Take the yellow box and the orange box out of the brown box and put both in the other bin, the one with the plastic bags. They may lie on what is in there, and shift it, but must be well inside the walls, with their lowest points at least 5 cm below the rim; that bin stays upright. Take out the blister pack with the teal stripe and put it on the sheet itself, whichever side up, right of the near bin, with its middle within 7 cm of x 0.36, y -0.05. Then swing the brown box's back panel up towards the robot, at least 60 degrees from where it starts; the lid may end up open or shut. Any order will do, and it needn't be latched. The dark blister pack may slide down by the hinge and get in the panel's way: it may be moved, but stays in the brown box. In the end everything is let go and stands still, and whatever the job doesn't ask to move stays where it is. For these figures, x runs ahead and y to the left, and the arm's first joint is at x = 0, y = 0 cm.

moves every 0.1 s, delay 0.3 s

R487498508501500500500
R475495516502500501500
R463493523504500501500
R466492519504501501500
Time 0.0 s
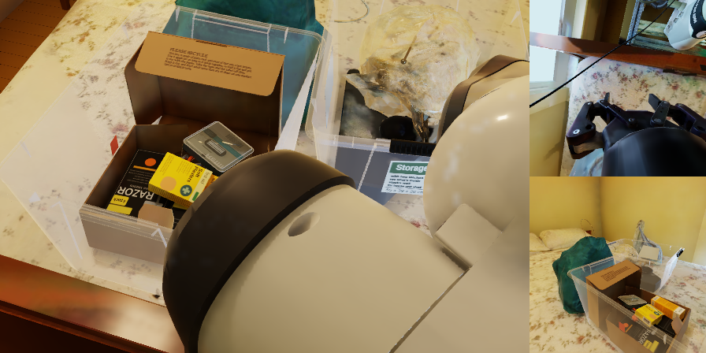C548 R596664351509598480402512515087e515560278

R463490518504501501500
R460489517504501502500
R455488519505501502500
R462489514504501502500
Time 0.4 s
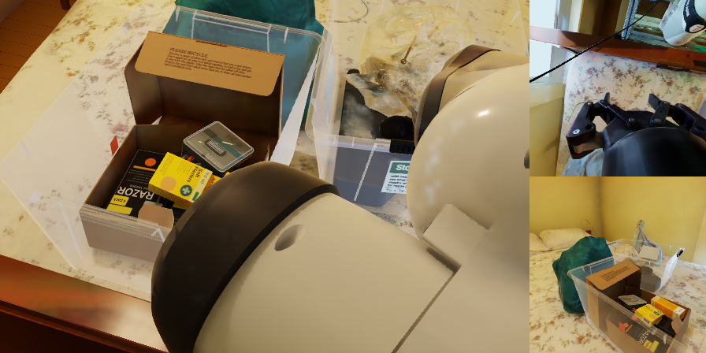C548 R588663357509598482402512514087e514561277

R462489514504502502500
R460489515504502502500
R455489519504502502500
R463491514503501502500
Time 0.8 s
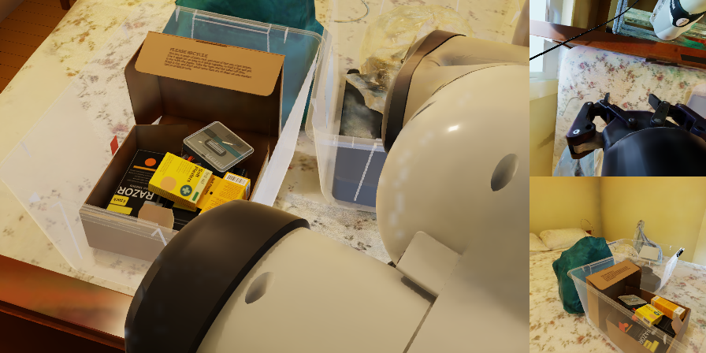C548 R578661363508599486401510514087e513562274

R462490514503501502500
R461490515503502502500
R457489518504502502500
R465490513503502502500
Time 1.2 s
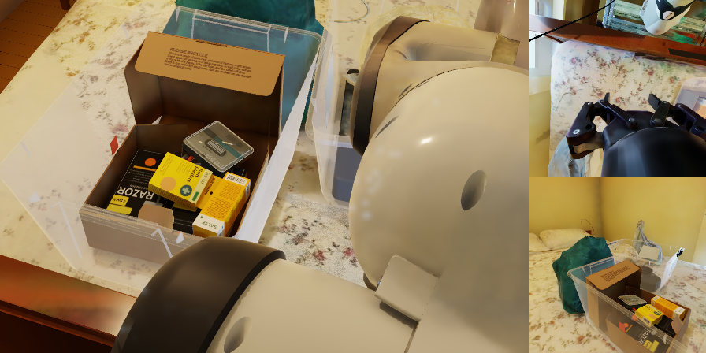C548 R568659369506599489401508514087e512563272

R464490515503501502500
R463489516503501502500
R458488521504501502500
R466489517503502501500
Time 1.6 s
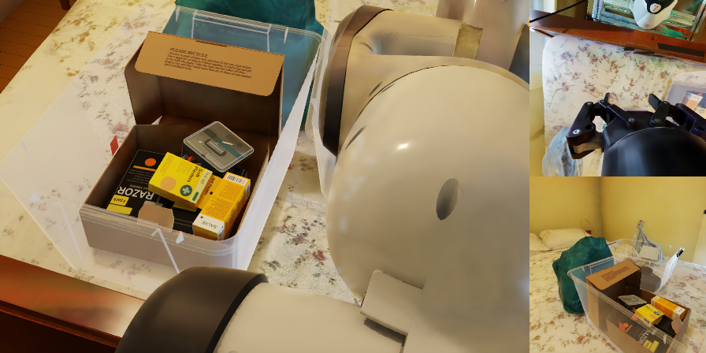C548 R558657375505600493401506515087e512563271

R466488520504502501500
R466488522504502502500
R461488527505501502500
R469490523504501502500
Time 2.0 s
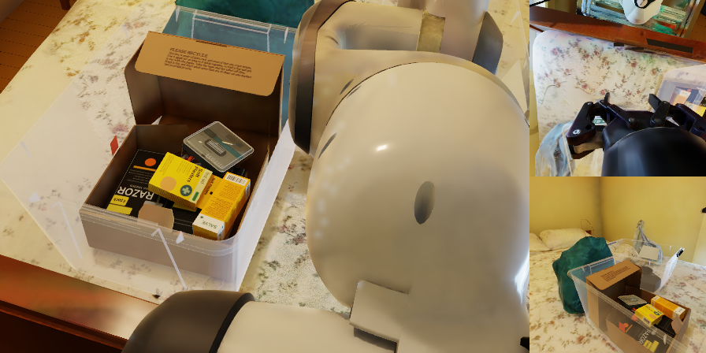C548 R547656379504600495401505515087e512563270

R468491525504501502500
R467493528504502502500
R462493533505502502500
R469494527503501502500
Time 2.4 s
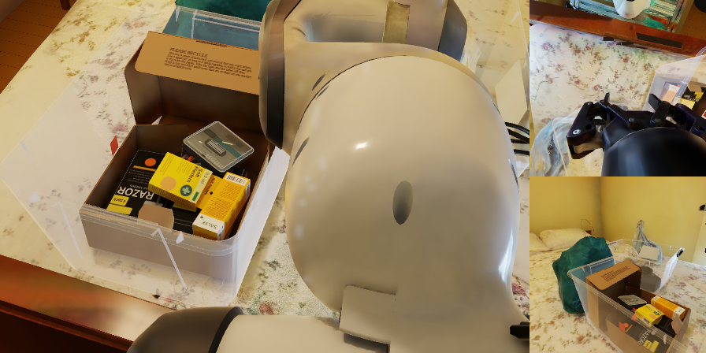C548 R537654385503600499401503514087e512563270

R468495528
R467495530501500502500
R462495535501499502500
R469496530
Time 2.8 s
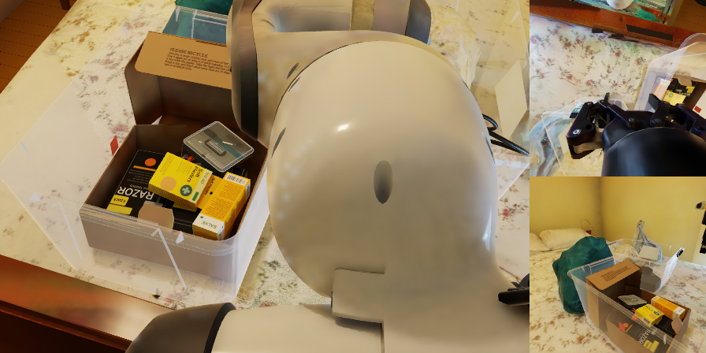C548 R528652391502600503401502514087e513563272

R468496531
R467496533500499502500
R462496536
R468497530
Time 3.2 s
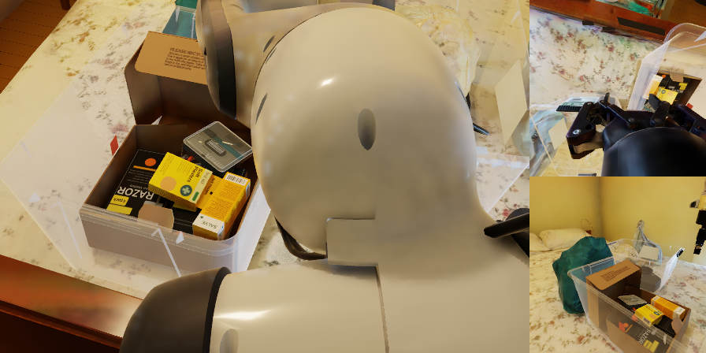C548 R518651397502600504401501512087e514561277

R467498531500499501500
R466498533
R462497537500499501500
R469497531
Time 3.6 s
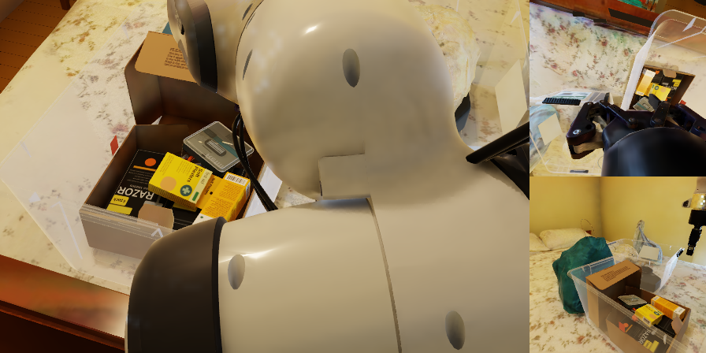C548 R509651404502600504401501510087e514559284

R469498533500499501500
R469499535
R465499538500498500500
R472499532
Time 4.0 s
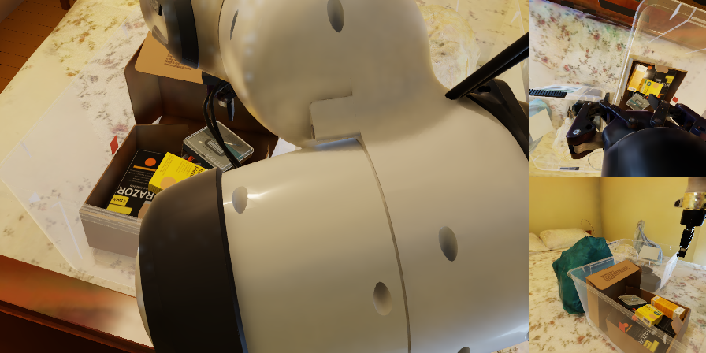C548 R499651411501600504400501508087e514558292

R471499533
R470499535500499500500
R468499537501498500500
R473499533
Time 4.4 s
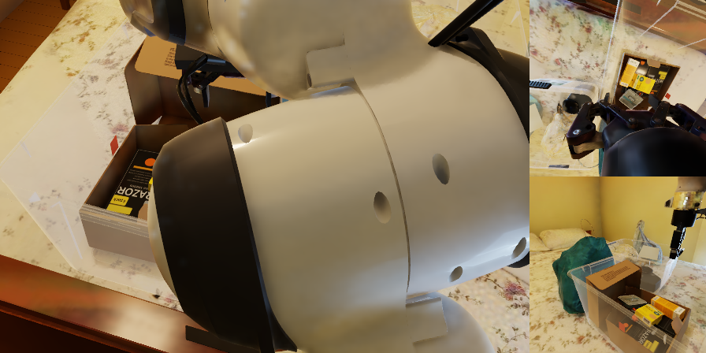C548 R490651419500600504400500506087e515558301

R475499530
R479499527
R481498525500500499500
R483498522
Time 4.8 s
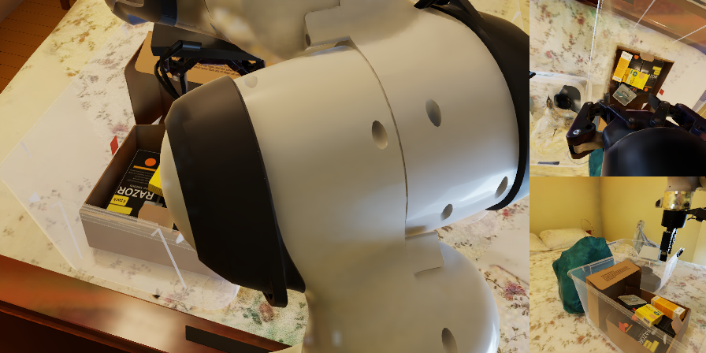C548 R482651426499600505400499504087e515558310

R485498519
R488498516499500499500
R490498513
R492498511
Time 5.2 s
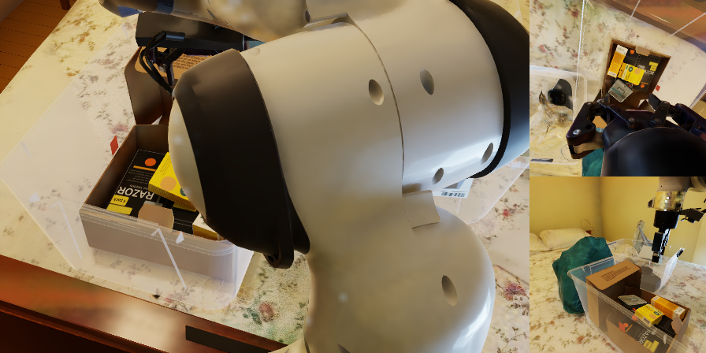C548 R476651431499600506400499503087e515559316

R492498510
R493497509499500498500
R494497507
R497497505
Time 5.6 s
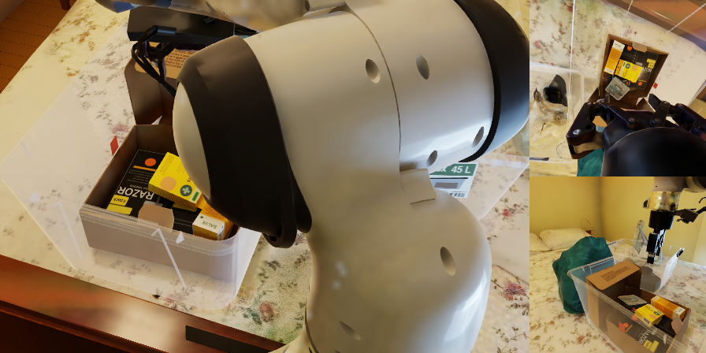C548 R473651435499600506400499502087e515560320

R499497503
R500497502
R501497501
R501497500
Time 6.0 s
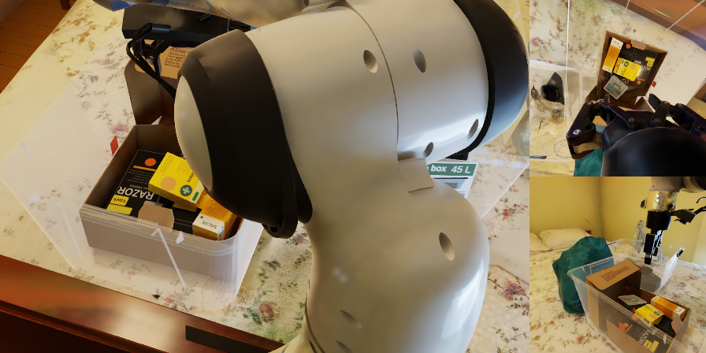C548 R471651436499600506400499501087e515561322

R500498501
hold
hold
hold
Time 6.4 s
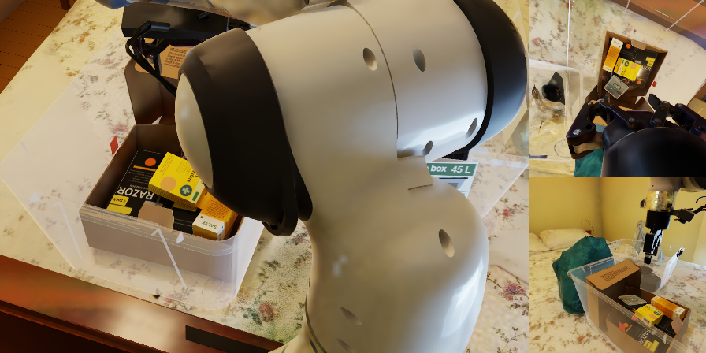C548 R471651436499600506400499502087e515561323

hold
hold
hold
hold
hold
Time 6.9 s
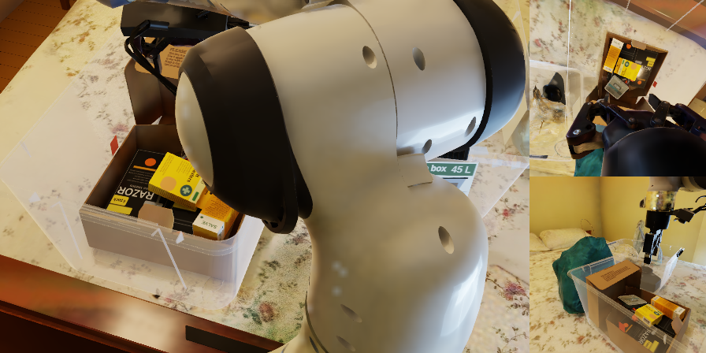C548 R471651436500600505400500502087e515561323

hold
hold
hold
R497510502501493497493
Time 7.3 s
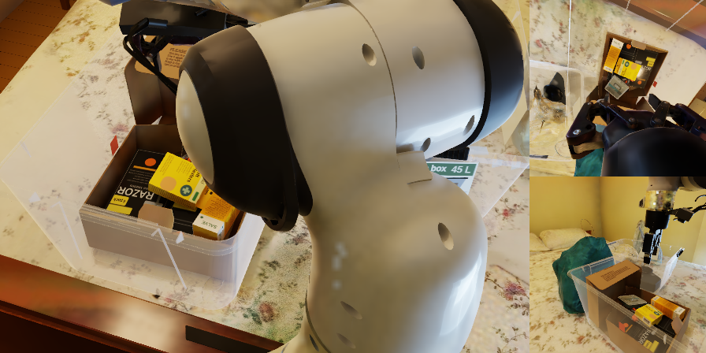C548 R471651437501600505400500502087e515561324

R494521505501485493493
R491531508502479491488
R488536511502475490493
R487538514503474491487
R487538515503473491493
R487538515503473491488
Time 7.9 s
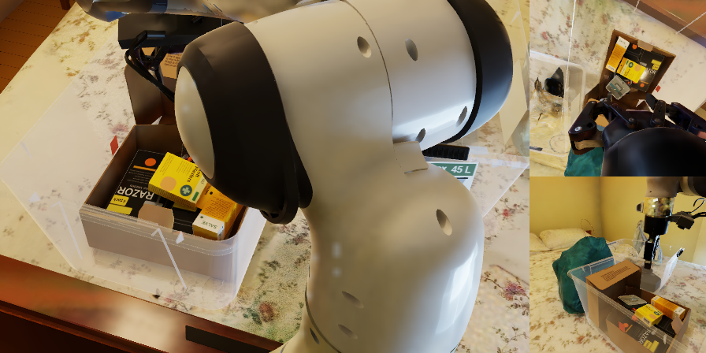C548 R470656437508599506401509491076e514562327

R487537515503472490493
R487537514503472490488
R487537514503472491493
R489537514502472491488
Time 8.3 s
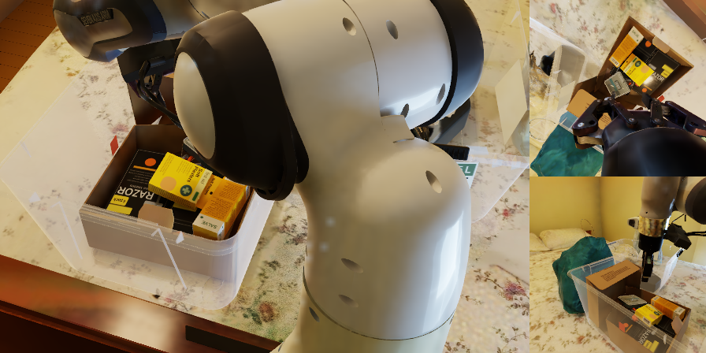C548 R467667440518598511408521468061e513565334

R492537513502472491493
R497535512501479494495
R500532511501486497500
R502527509500492500500
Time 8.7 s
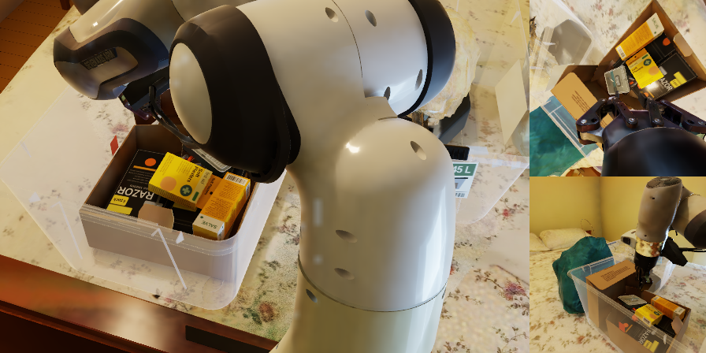C548 R464677444526595519422532447046e511569340

R503522508500494501500
R501517507500495501500
R499513507501495502500
R498511507501496502500
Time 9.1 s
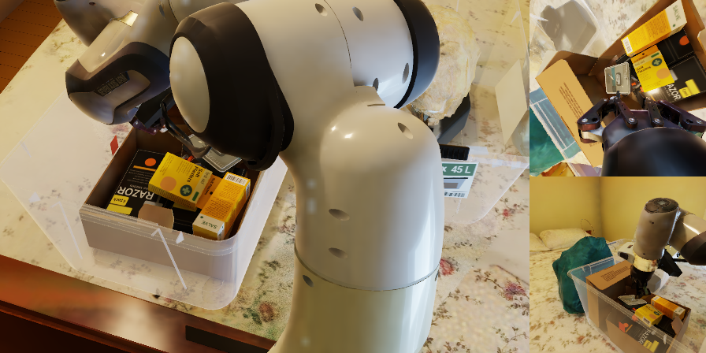C548 R464686447528593523430536439044e510572345

R498511507501496502500
R498511506501496502500
R498511506501497502500
R497509505501497502500
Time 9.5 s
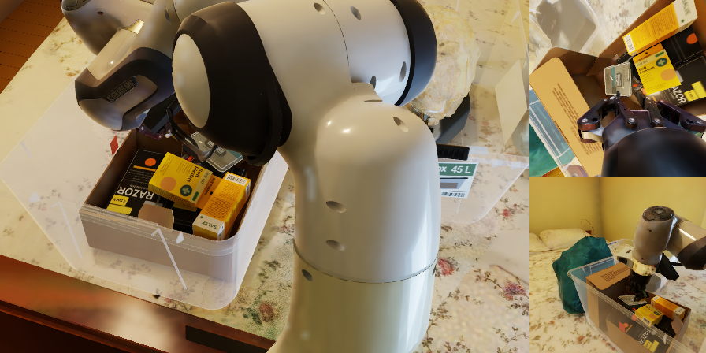C548 R466690448528593523431536438044e510574348

R497506504501497502500
R496504504501497502500
R496502503501497502500
R496501503501497502500
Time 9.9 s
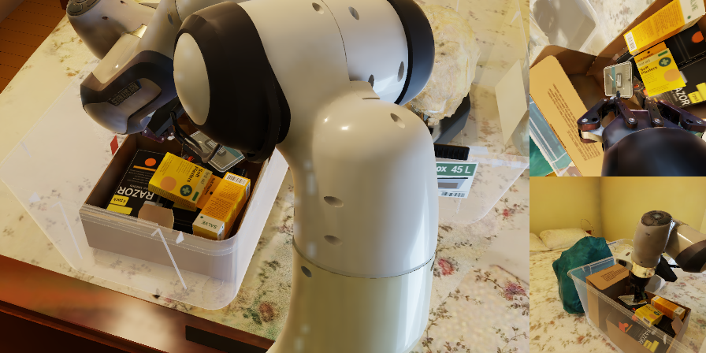C548 R466693449528593523431536437044e510575349

R496502503501497502500
R496502502501497502500
R496502502501497501500
R496502502501497501500
R497502502501497502500
R497502502
R498502502
R497502502
R497502502
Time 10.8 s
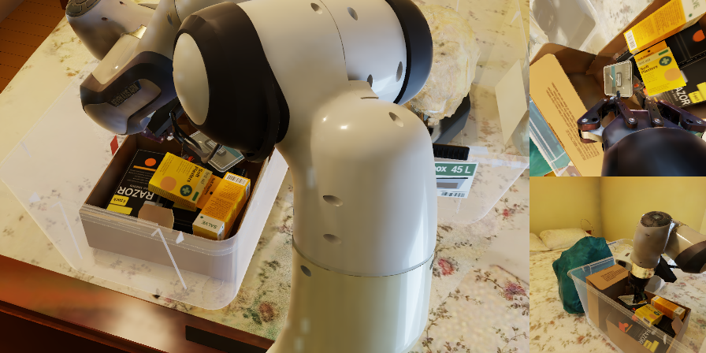C548 R466693449528593523431536437044e510575349

R497502502
R497502502
R497502502
R498502501
R499502499
R499501497
R500501496
R500501496
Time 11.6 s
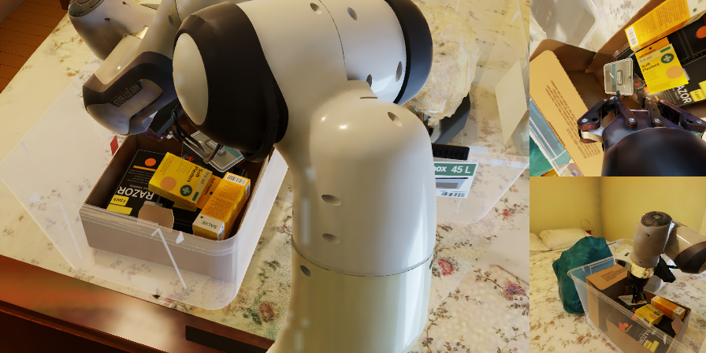C548 R465693450526593525431536437044e510575349

R500501496
R501500497
R501500497
R501500497
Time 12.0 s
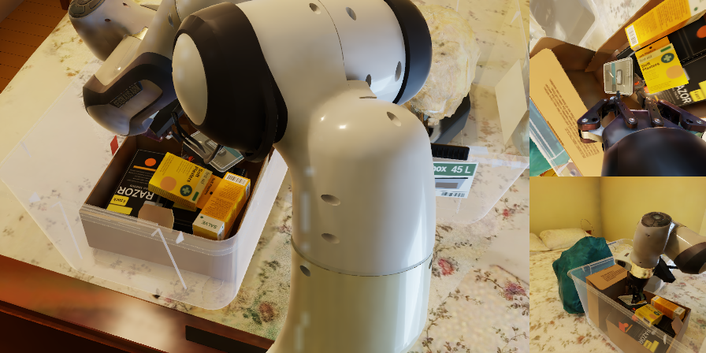C548 R465693450526593525432536436044e510576350

R504508501
R506516505499499500500
R505516505
R504518506
R502517506
R501515506
R500514506
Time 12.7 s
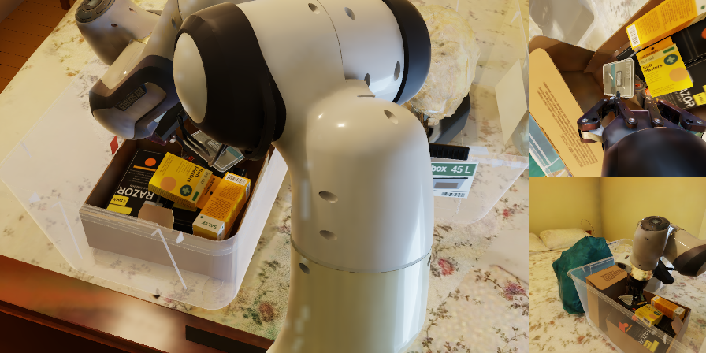C548 R466697451526594524432535435044e510576351

R499510506
R499506506
R498502506
R498500506
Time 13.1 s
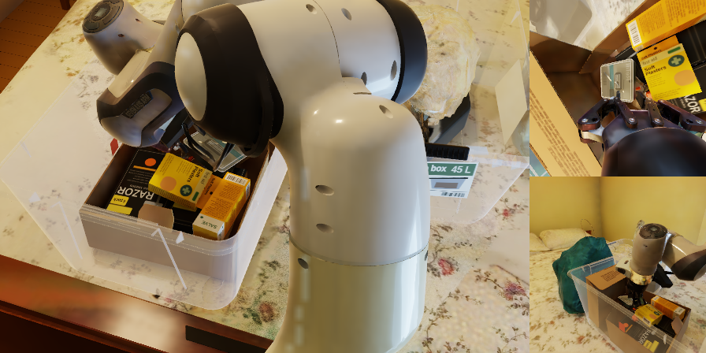C548 R467701451525594523433535434044e510578353

R498499507
R500499508503501499500
R502499509504503498500
R504499509504504497500
R504499509504505496500
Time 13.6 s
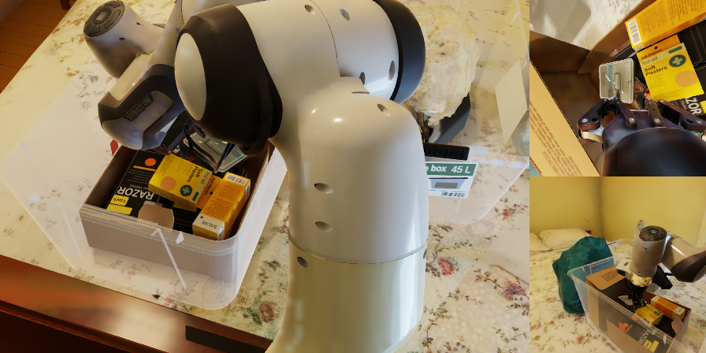C548 R467703451525594523433534434044e510579353

R505499509504505496500
R505499509504506496500
R506499508504506495500
R507499508504506495500
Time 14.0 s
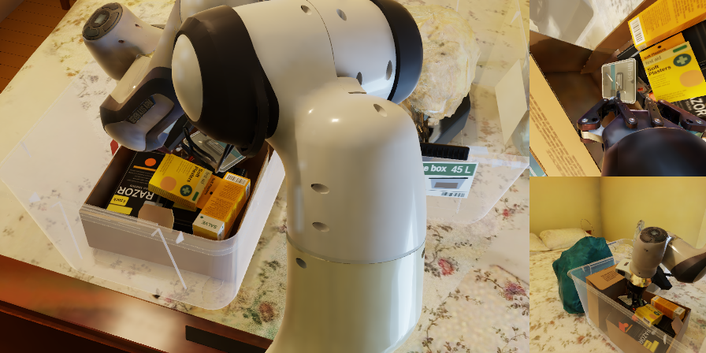C548 R468702452527593526433538435044e509579353

R506498507503505496500
R504498506502505497500
R503498505501504497500
R503498504501504497500
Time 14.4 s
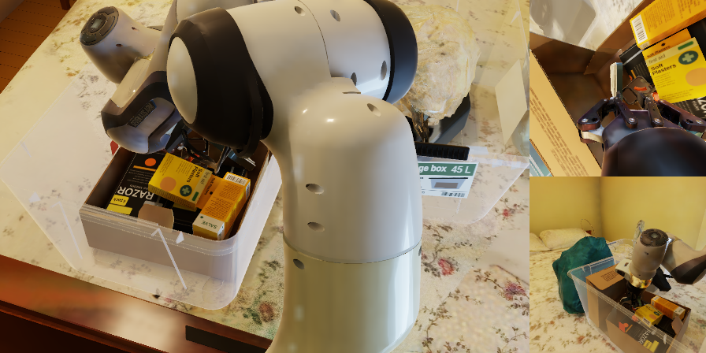C548 R469703453530591528433541439044e508579354

R503499504501503497500
R503499503501503497500
R503499503501503497500
R502499503501503498500
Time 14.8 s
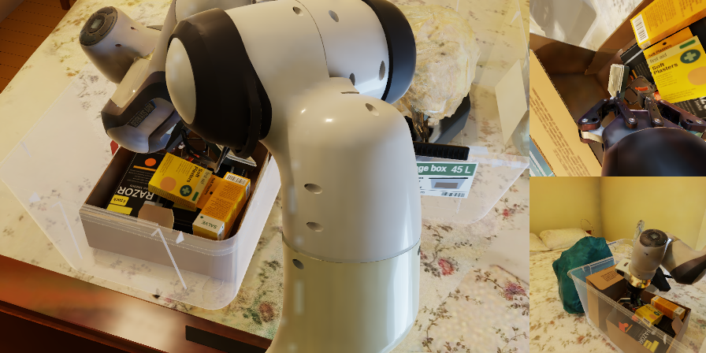C548 R469702454531591528432542439044e508579354

R502499503501504498500
R502498503501504498500
R502498503501503498500
R502498503501503497500
R502498503501503497500
R503498503501503497500
R503498503501503498500
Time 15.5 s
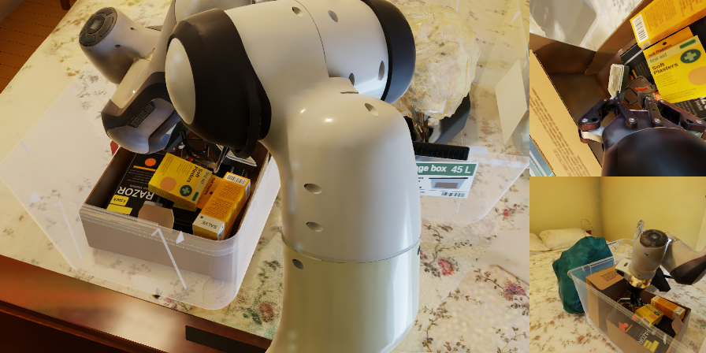C548 R469703454531591528432542440044e508579354

R503498504501503498500
R503498504501503498500
R503498503501503498500
R503498503501503498500
R502498503501503498500
R502498503501503498500
R502498503501503498500
R502498503501503498500
R502499503501503498500
R502499503500503498500
R501500502
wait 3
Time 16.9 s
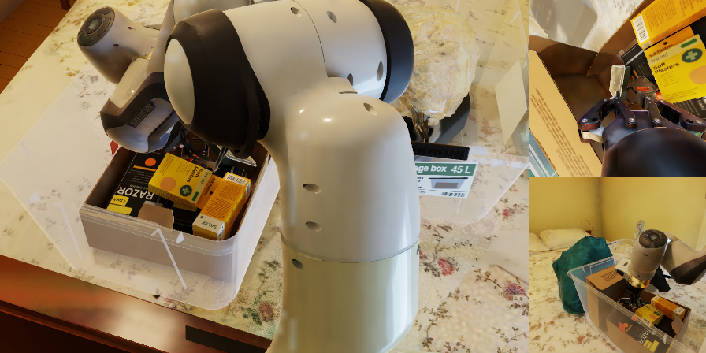C548 R470702454533590528432543441044e507580354

hold
hold
hold
hold
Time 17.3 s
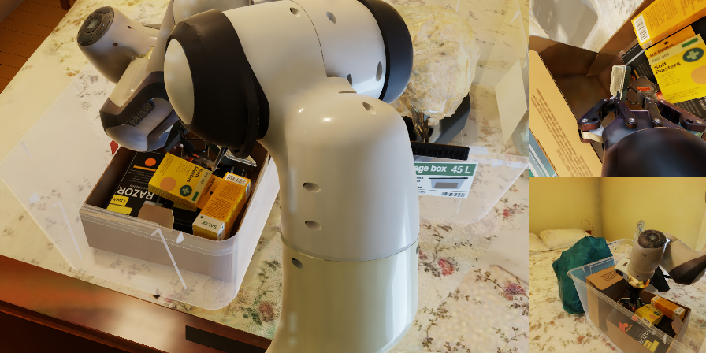C548 R470702455533590528432543441044e507580354

hold
hold
hold
hold
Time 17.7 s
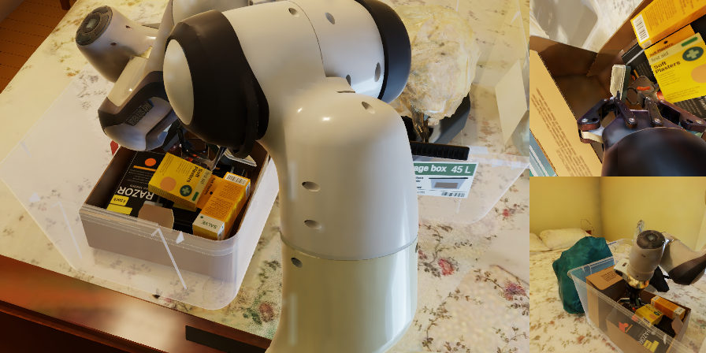C548 R470702455534590528431544442044e507580354

R503500499500501499500
R506499498500503499500
R507499497500504499500
R508499497499504498500
R509499496499505498500
R509499496499504499500
R508500496499505499500
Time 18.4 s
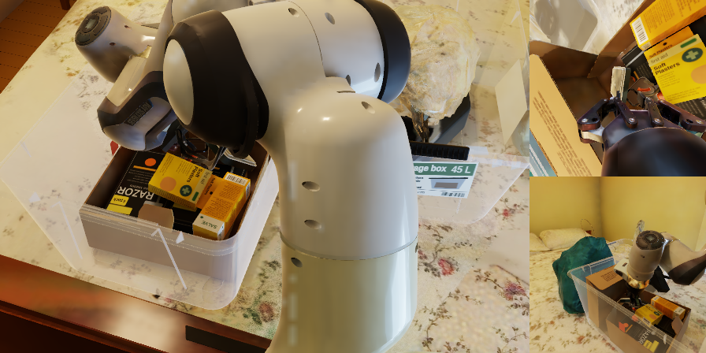C548 R471702454536590527430544444044e507580355

R509500495498505499500
R509500495498505499500
R509500495498506499500
R509500495498506499500
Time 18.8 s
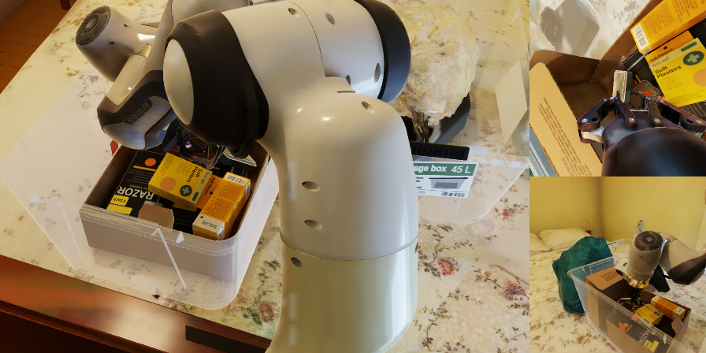C548 R474702453539589525429546446044e507580355

R508501495498506500500
R508503495498506500500
R508504495498505500500
R507504495498505500500
